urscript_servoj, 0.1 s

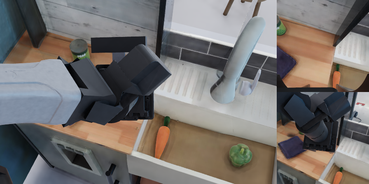R joints -39 80 42 -22 -27 -49, 264 -150 207, 63 8 -77, 26 -96 11, 55. Camera -10 -259 766, 49 17 -86, 32 -95 0
servoj([-0.6777, 1.4023, 0.7334, -0.3807, -0.4783, -0.8498])
rq_move(67)

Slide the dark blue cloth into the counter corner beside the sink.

servoj([-0.5382, 1.2856, 0.6023, -0.3470, -0.3697, -0.5966])
rq_move(51)
